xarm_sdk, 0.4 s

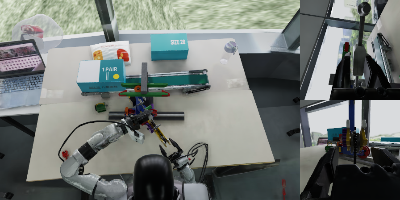R 228 -54 88, 78 54 31, 57 -82 -1, 50. L 299 10 277, 49 -87 -2, -13 -5 -99, 15. Camera -30 8 1063, 45 0 -90, -3 -100 -2
right.set_servo_cartesian([227.8, -54.0, 88.1, -1.6, -72.2, -143.6])
right.set_gripper_position(513)
left.set_servo_cartesian([299.3, 9.9, 277.3, -91.2, -7.7, -150.2])
left.set_gripper_position(153)

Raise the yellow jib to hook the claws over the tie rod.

right.set_servo_cartesian([241.4, -42.8, 96.3, -4.2, -72.7, -142.1])
right.set_gripper_position(519)
left.set_servo_cartesian([304.5, 13.7, 281.2, -90.6, -8.0, -149.2])
left.set_gripper_position(0)
